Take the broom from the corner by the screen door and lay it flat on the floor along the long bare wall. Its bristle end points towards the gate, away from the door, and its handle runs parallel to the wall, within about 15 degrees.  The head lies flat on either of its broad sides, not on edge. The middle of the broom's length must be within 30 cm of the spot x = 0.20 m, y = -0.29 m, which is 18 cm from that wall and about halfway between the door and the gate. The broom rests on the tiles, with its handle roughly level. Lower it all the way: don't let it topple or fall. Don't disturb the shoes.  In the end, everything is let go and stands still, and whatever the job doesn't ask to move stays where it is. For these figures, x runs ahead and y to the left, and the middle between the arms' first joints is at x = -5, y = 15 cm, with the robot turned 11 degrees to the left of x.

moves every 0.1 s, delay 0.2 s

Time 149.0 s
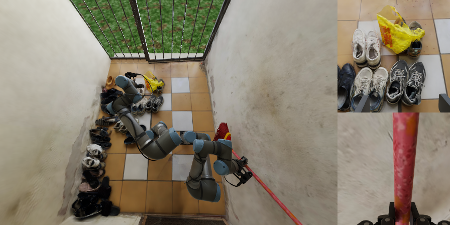C572 R635694211584555494459555428021 L423699377502589546600498500088

R497530611516505509490
R493534603514505509490
R492536593514504508490
R490536580511504508490
R490533567510504507490
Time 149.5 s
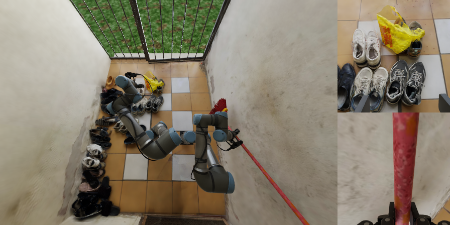C572 R635706267574567505444566450021 L423699377502589546600498500088

R490529554507503506490
R492522540506502504490
R495514524503501503490
R498506510
R499502503
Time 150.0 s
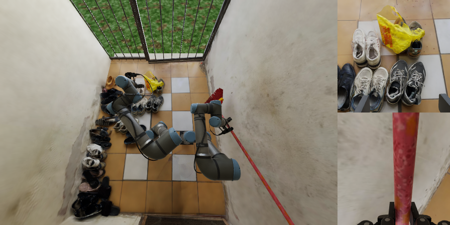C572 R632719293569572511436567462021 L423699377502589546600498500088

hold
hold
hold
hold
R499502504
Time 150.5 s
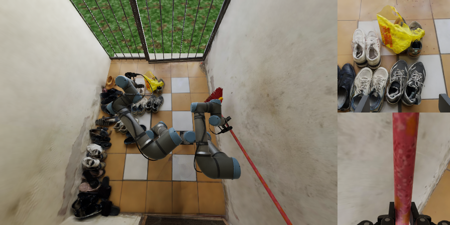C572 R631720295568573511435566462021 L423699377502589546600498500088

R495511513501501503490
R490524528502503508490
R484540543504504513490
R481553556505505516490
R479566566507506518490
R478578573507507521490
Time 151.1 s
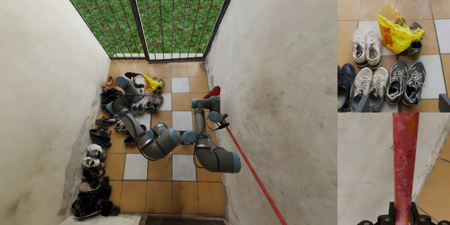C572 R627730306560579511427560467021 L423699377502589546600498500088

R478589577508508523490
R479598577508508525490
R480604575509508525490
R482608569510508525490
R484609561510508524490
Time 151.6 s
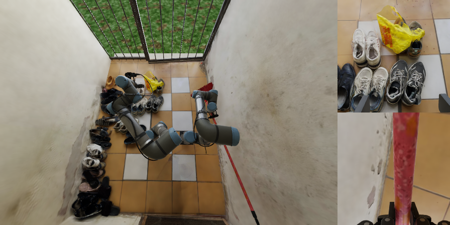C572 R618763336535592516410538480021 L423699377502589546600498500088

R486607551510508523490
R487600541509506522490
R487592531509505520490
R489580521508505517490
R490566513506504514490
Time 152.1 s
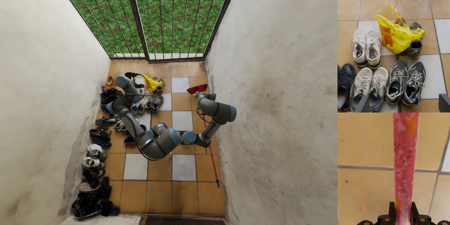C572 R610815363499596530400501495021 L423699377502589546600498500088

R492548508504503511490
R495529504503501507490
R498513501502501503490
R500504501
hold
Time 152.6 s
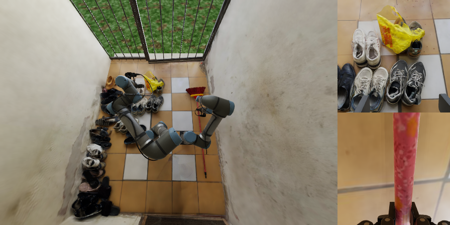C572 R607839368484591537401483499021 L423699377502589546600498500088

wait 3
R500501500
R500502500
R500502500
R500503500
R500503500
R500503500
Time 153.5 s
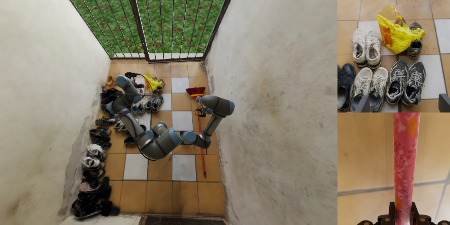C572 R607840368484591538402483500021 L423699377502589546600498500088

R500502500
R500502500
R500502500
R500502500
R500503500
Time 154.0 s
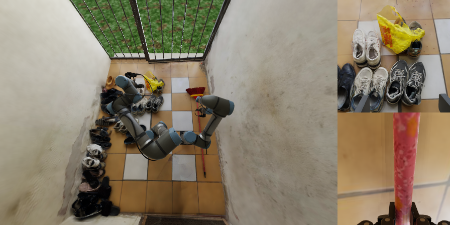C572 R607842368484591538402483500021 L423699377502589546600498500088

R500503501
R500503501
R500502500
R500503500
R500502500
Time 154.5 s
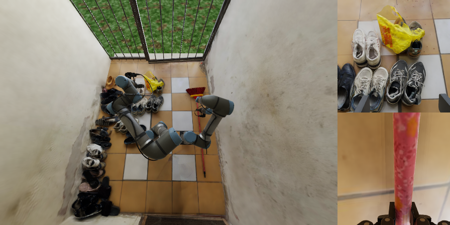C572 R607843369484591538402483500021 L423699377502589546600498500088

R500503500
R500502500
R500503500
R500503500
R500503500
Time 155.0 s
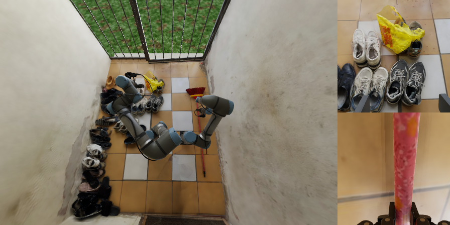C572 R607844369484591538402483500021 L423699377502589546600498500088

R500502500
hold
hold
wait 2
R500500500501500500514
R500500500501500500512
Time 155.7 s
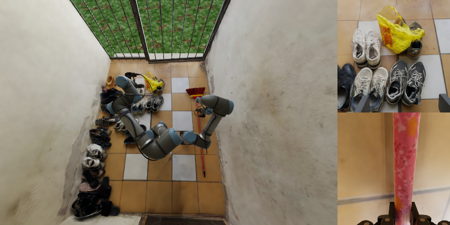C572 R607845369484591538402483500021 L423699377502589546600498500088

R500499499501500500518
R501498499500500500512
R501497500500500500510
R501497500500500500505
R500490501500500500518
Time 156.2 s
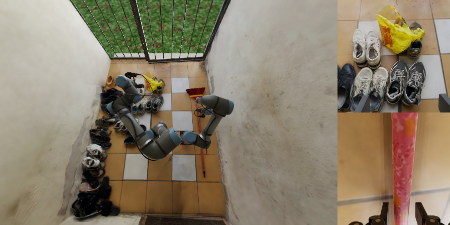C572 R607845368484591539402483499038 L423699377502589546600498500088

R500483500500500500514
R500465500500500500530
R500453500500500500519
R501442501500500500530
R501441500500500500517
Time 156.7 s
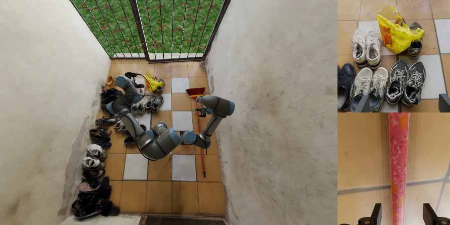C572 R607837368483591539402482499064 L423699377502589546600498500088

R500451500500500499513
R500462500
R500482501
R501492500
hold
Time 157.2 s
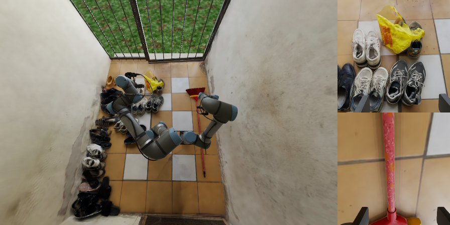C572 R607816368484591538401483499087 L423699377502589546600498500088

hold
hold
hold
hold
hold
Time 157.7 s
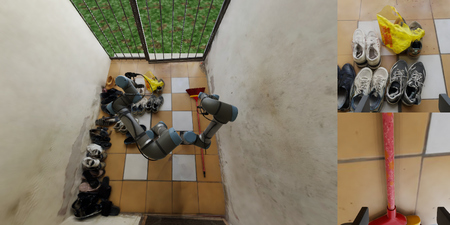C572 R607815369484591538401483499087 L423699377502589546600498500088

hold
hold
hold
hold
hold
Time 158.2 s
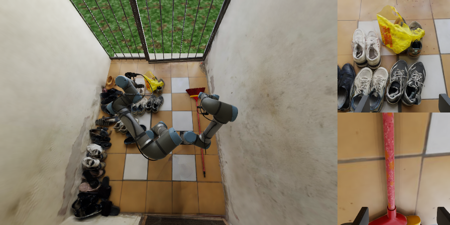C572 R607815368484591538401483499087 L423699377502589546600498500088

hold
hold
hold
hold
hold
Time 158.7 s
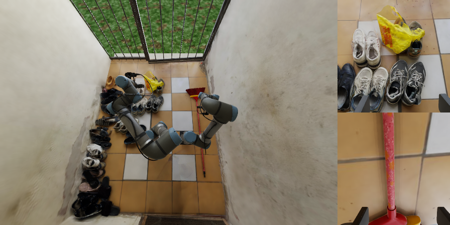C572 R607815368484591538401483499087 L423699377502589546600498500088

done
